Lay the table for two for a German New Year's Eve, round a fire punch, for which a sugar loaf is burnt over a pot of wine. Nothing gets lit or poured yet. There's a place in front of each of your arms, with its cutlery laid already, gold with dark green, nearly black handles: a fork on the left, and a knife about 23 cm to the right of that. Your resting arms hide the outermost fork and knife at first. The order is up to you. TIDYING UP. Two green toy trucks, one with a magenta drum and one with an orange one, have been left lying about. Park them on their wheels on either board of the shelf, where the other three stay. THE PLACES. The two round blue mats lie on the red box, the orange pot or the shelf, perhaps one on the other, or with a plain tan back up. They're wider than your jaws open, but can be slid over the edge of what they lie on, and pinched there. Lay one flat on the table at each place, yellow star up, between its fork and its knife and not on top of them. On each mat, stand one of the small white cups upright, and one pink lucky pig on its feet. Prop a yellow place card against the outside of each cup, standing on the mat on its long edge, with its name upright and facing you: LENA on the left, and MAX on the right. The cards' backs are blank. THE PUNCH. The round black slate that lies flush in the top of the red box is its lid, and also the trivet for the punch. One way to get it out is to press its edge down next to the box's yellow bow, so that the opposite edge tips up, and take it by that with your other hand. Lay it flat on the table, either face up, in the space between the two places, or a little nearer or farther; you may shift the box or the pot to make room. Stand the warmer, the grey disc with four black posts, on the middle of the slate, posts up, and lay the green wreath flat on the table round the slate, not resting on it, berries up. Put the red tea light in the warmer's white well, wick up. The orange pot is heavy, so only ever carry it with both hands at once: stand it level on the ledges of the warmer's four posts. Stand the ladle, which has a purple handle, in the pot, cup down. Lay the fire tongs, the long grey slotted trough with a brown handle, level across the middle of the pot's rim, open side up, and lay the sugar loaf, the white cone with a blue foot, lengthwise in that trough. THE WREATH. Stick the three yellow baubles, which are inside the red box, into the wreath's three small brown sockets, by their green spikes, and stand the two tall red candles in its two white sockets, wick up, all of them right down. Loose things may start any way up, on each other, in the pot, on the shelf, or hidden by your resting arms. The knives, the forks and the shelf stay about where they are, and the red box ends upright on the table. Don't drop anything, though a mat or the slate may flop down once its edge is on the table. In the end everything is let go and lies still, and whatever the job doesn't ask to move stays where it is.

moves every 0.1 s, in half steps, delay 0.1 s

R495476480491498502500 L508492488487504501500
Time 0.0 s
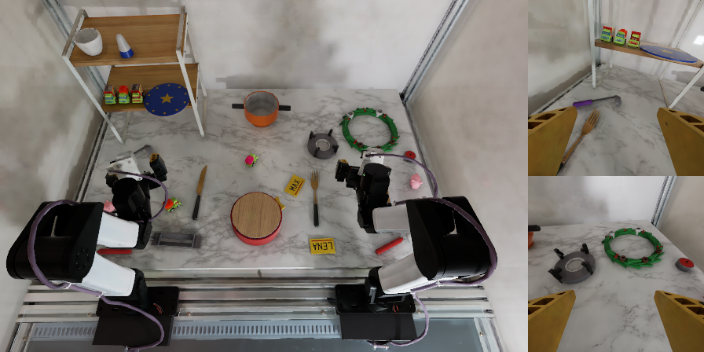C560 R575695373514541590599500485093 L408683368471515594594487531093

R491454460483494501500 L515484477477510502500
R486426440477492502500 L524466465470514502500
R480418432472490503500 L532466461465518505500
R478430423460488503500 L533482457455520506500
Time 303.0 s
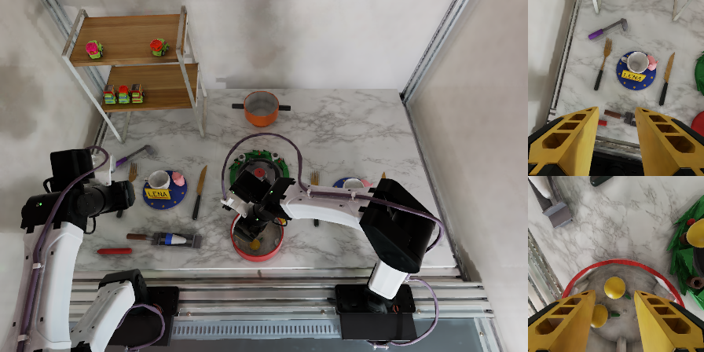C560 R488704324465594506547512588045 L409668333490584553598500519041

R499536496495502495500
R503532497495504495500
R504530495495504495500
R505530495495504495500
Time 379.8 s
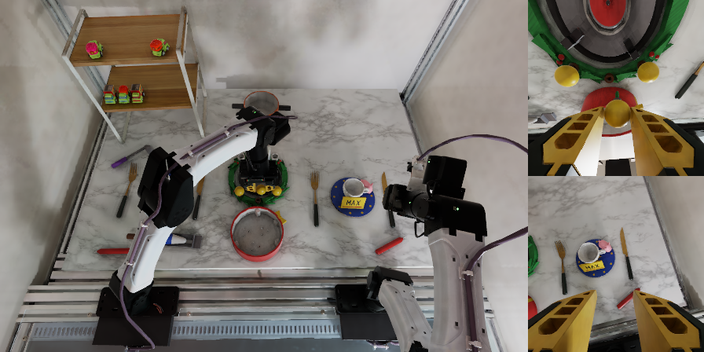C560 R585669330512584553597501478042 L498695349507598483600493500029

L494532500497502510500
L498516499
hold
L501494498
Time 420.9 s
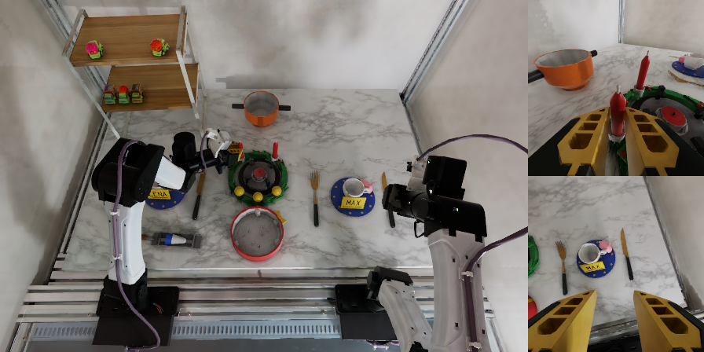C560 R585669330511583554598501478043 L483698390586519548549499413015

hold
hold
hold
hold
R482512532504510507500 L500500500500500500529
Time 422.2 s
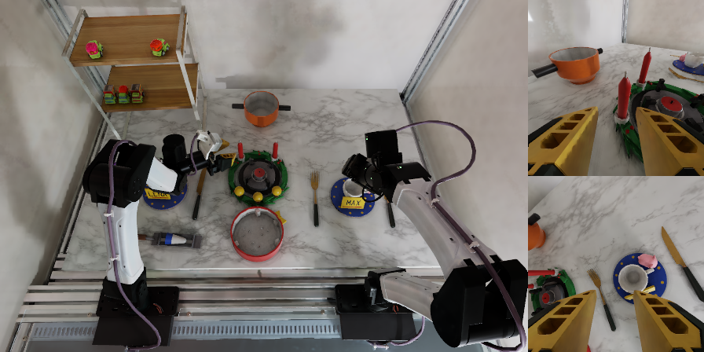C560 R564682358501583555584530454043 L475698388585519549550499414043

R417484661528550554500 L482472460507500506500
R413490660524548555500 L491480458502500507500
R408500655520546555500 L494486457500500508500
R405506652515542556500 L494484461499498510500
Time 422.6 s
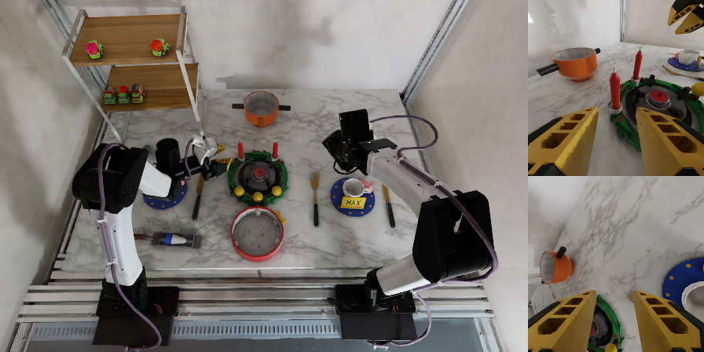C560 R551684381495578562561551440043 L473696383585519550550502414043

R402510647510540559500 L494484461499496510500
R401512644508538560500 L495482465501494513500
R399516642503536561500 L497484468502492515500
R407518621501530554500 L496486463504488522500
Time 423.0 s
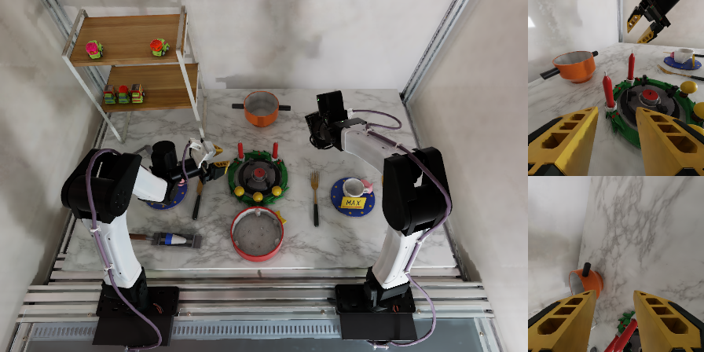C560 R537688404488573567532567433043 L472692379584520551550506414043

R417518601499524548500 L496488457504486530500
R433518576497518539500 L496482449511484549500
R440516564497514532500 L494476448516480567500
R451516548497510524500 L491480489520480589500
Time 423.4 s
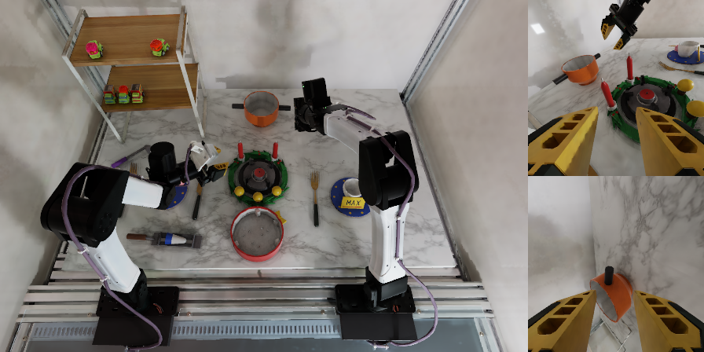C560 R527690421481569570507572431043 L472686374578526557553520418043

R458520538495506519500 L485496529521482608500
R467520520495502511500 L480520569513484601500
R475520507494500507500 L475528582508488588500
R482522497493498502500 L473550567497490570500
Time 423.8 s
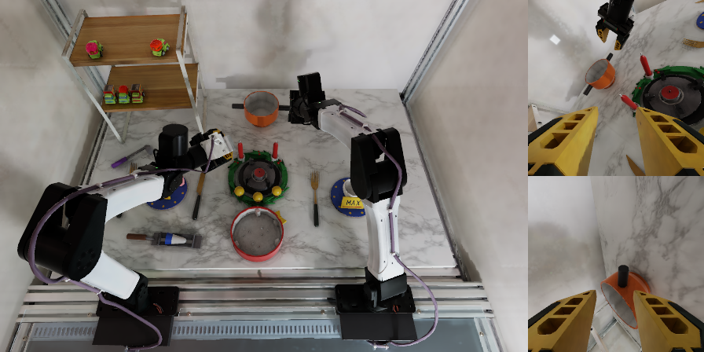C560 R523690428477566572496573432043 L474675383558543569541557429043

R482522497494498500500 L477560552492494558500
R482522497494496498500 L485548539491498547500
R482522497494496498500 L491530539495500540500
R487522494494496498500 L493522538496500534500
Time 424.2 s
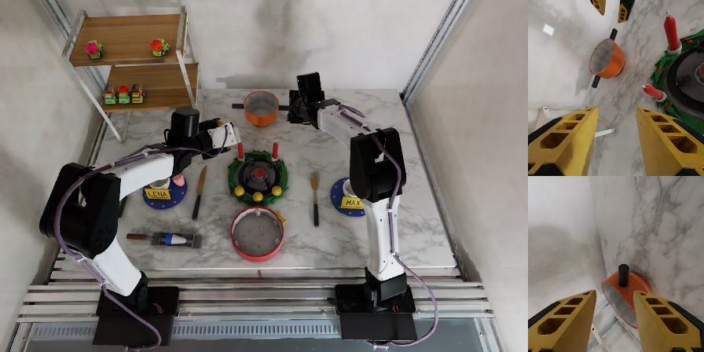C560 R521690428477566571495573431043 L472680394547555569529565430043

R493518494494498498500 L494524536495500532500
R499510496 L493526531494500529500
R502504499 L493526531494498529500
L492524527494498527500
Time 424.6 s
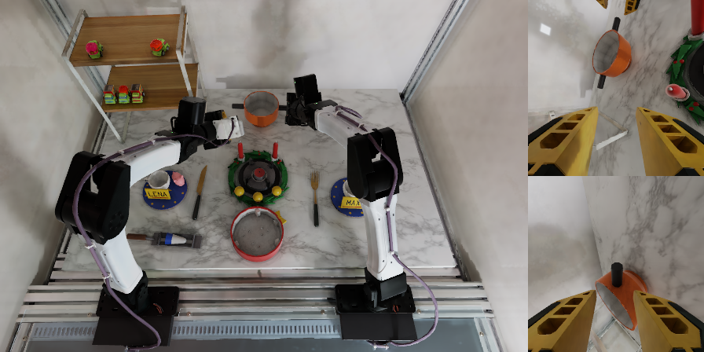C560 R520693427476568569497571430043 L472682401541558570521569430043

L492522527493498525500
L493522523493500523500
L495520519492500521500
L494522513493500519500
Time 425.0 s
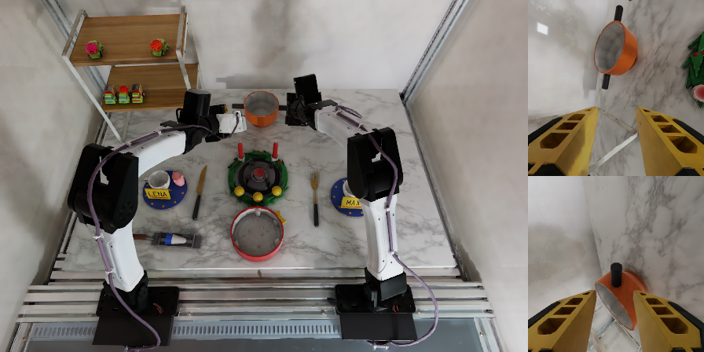C560 R520693427476568569497571429043 L473682407538560570515571431043

L493520509493498517500
L494520507493498517500
L495520505492498514500
L494518500492498512500
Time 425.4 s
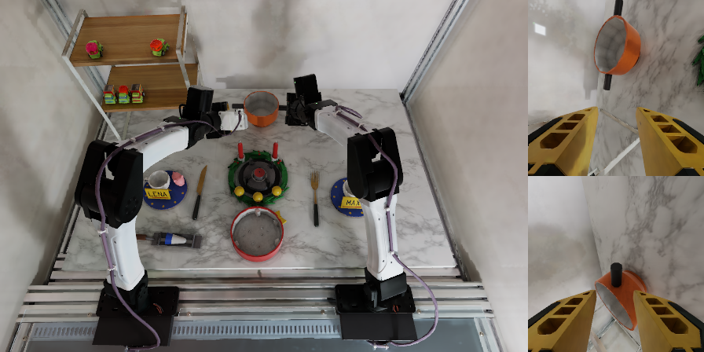C560 R520693427476568569497571429043 L473683410536562570512571431043

L495516495493498510500
L494516492493496510500
L494516492493496510500
L494514492493496509500
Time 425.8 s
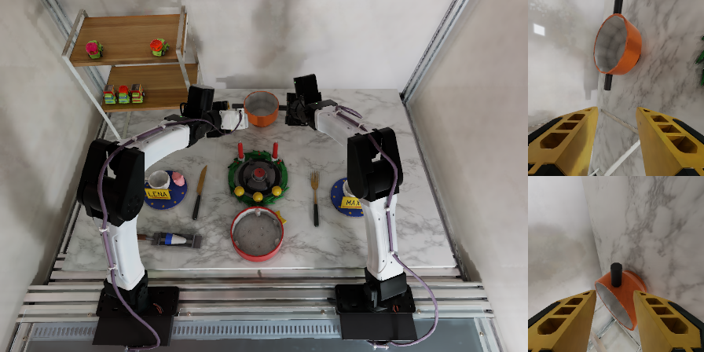C560 R520693427476568569497571429043 L473683410536562570511571431043

L496514493493498509500
L495512495494498507500
L497510495495498505500
L499506496
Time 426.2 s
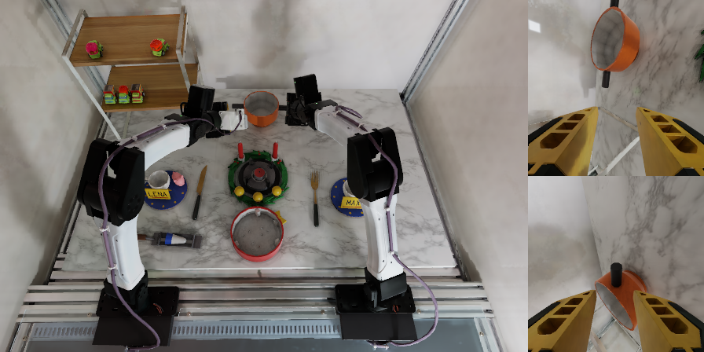C560 R520693427476568569497571429043 L472684410533565569510570429043

L501504496
hold
L504498499
L504498499
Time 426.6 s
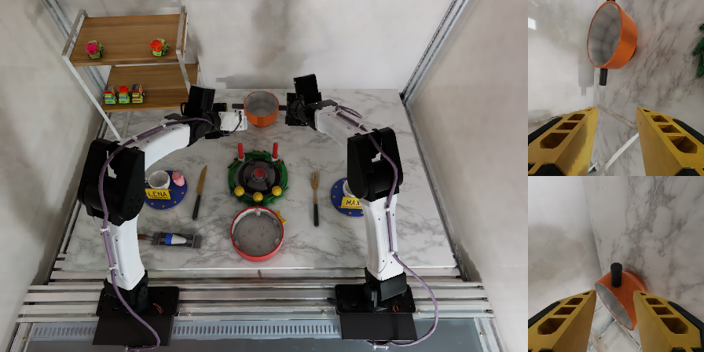C560 R520693427476568569497571429043 L471685410532566568509569428043

L504498499
L504498501
hold
L500498506502500501500
L501500511501500502500
L501502513
L500502515501502504500
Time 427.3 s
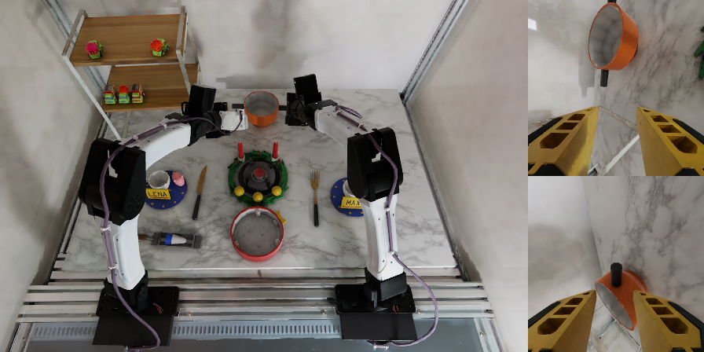C560 R520693427476568569497571429043 L472685411532566568509570429043

L499504512500502506500
L497504512500502506500
L497506512498500506500
L495506511498500506500
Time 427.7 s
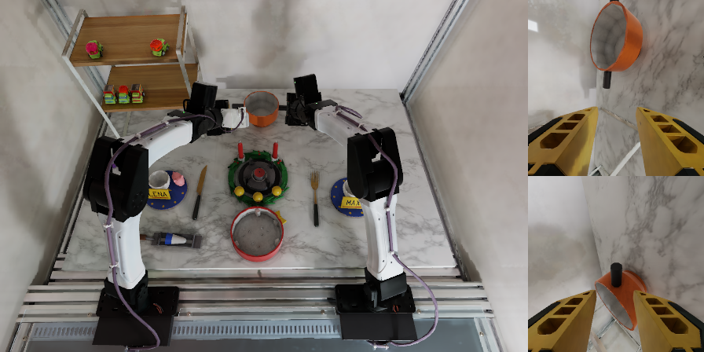C560 R520693427476568569497571429043 L472685413531566569507570429043

L495508511498500506500
L495508511498500506500
L495508511498500506500
L495506511498500506500
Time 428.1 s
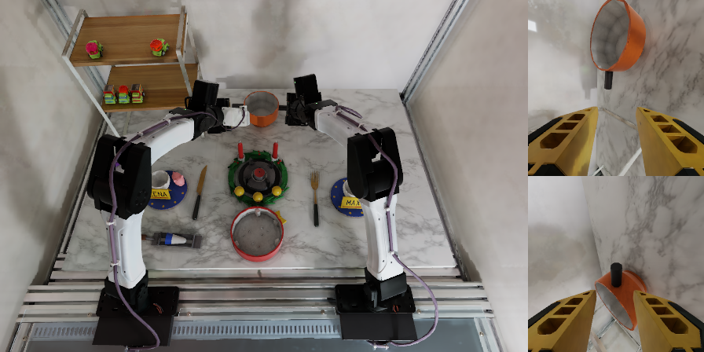C560 R520693427476568569497571429043 L473686415530566569506570429043

L493506510498500506500
L493506510498502506500
L492508512498502506500
L492510512498500506500
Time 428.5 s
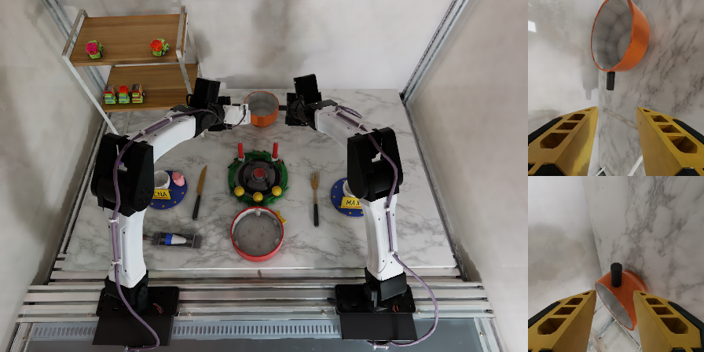C560 R520693427476568569497571429043 L473685417529567569504571429043

L490510512498500506500
L490508512498500506500
L490508512498500506500
L490506512498500506500
